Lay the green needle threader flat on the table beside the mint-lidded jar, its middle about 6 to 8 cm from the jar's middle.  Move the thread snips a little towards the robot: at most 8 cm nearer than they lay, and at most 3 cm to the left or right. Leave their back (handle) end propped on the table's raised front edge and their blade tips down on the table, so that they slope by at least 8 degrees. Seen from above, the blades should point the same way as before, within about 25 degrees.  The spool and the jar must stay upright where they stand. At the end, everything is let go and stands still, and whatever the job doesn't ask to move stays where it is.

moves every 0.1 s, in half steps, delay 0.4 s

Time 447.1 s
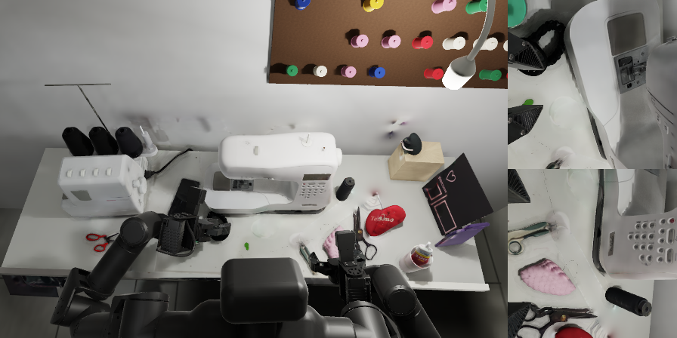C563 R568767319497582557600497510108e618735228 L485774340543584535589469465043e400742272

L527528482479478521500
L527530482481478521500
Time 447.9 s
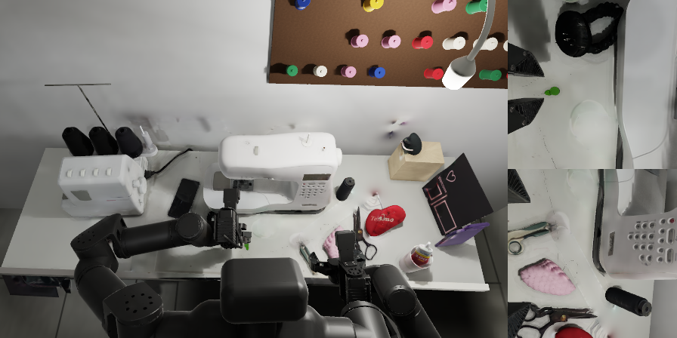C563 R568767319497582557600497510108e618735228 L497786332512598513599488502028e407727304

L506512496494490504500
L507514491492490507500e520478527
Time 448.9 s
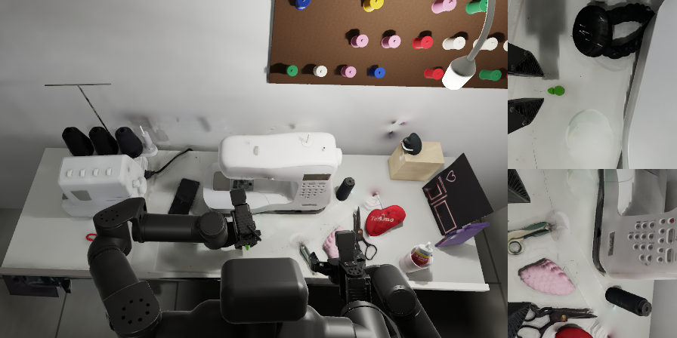C563 R568767319497582557600497510108e618735228 L502792329501600500597499523028e417721316

hold
L503524510
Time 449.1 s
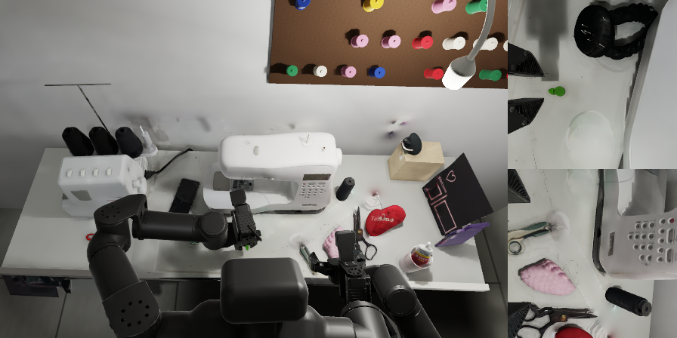C563 R568767319497582557600497510108e618735228 L501793329500600500597500523028e417719317

L505548522
L501560522
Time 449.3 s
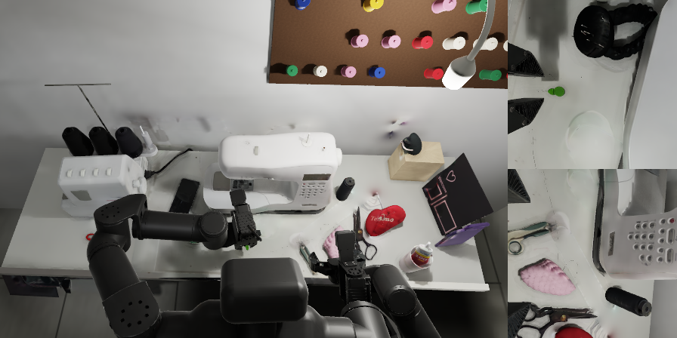C563 R568767319497582557600497510108e618735228 L501793329500600500597500523028e417719317

L499558514e517492513
L498536504e513480517
L494518504
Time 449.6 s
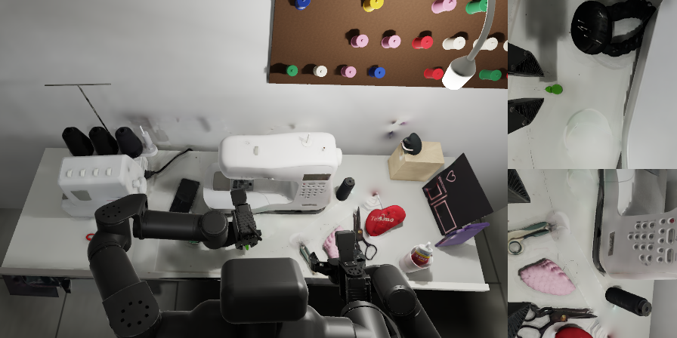C563 R568767319497582557600497510108e618735228 L502795331501600501597499523028e418719317

L498514504
L498514502
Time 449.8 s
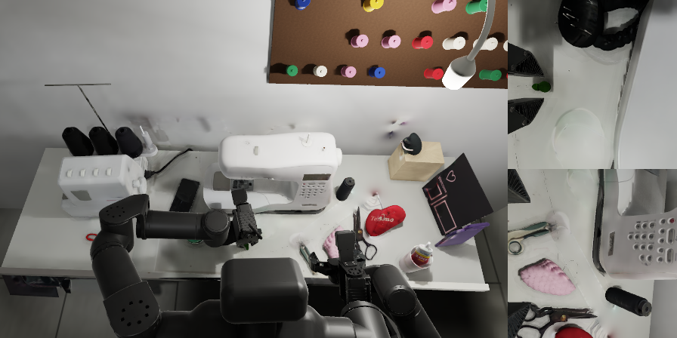C563 R568767319497582557600497510108e618735228 L503801332501600500597499523028e419720318

L498512500e507484512
L500508498500502500481e507482512
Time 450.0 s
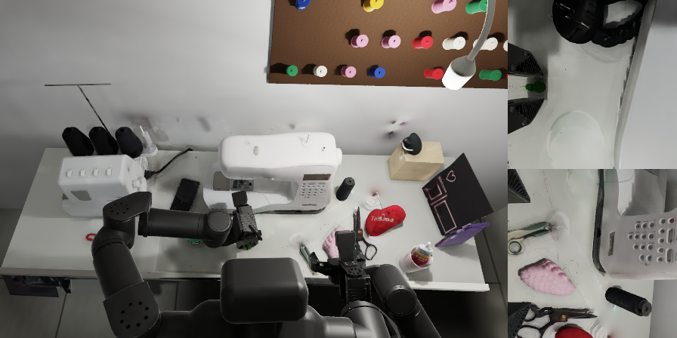C563 R568767319497582557600497510108e618735228 L502804333501600500597499523028e421718319

L498504500500502502481
L498504500500500502485
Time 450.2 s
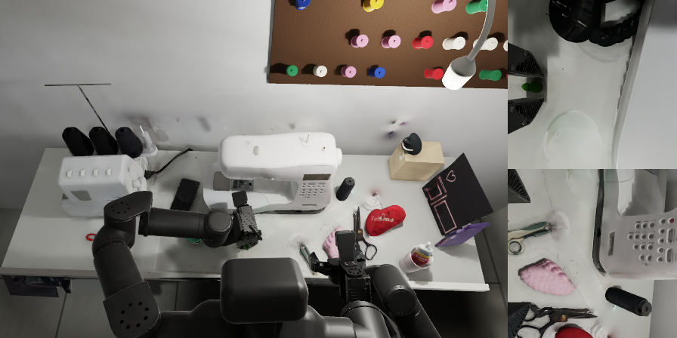C563 R568767319497582557600497510108e618735228 L502805333500600500597500523028e421718319

L498504498500500500494
L498504498500500500494
